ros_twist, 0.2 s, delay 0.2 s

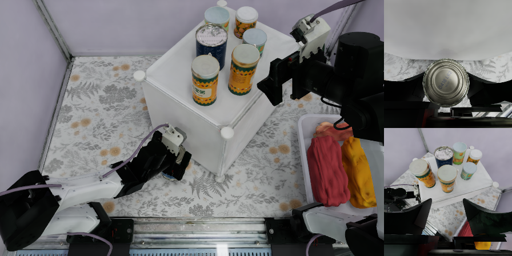R 256 -173 442, 76 54 -36, 58 -82 -1, 86. L 227 76 77, 68 -51 -53, -61 -79 -2, 84. Camera -178 4 945, 51 2 -86, 1 -100 -2

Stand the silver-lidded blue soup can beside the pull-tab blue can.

right_twist: {linear: {x: 0.000, y: 0.000, z: 0.000}, angular: {x: 0.00, y: 0.00, z: 0.00}}
right_gripper: {position: 0.086}
left_twist: {linear: {x: 0.001, y: -0.005, z: 0.007}, angular: {x: -0.01, y: 0.01, z: -0.01}}
left_gripper: {position: 0.043}
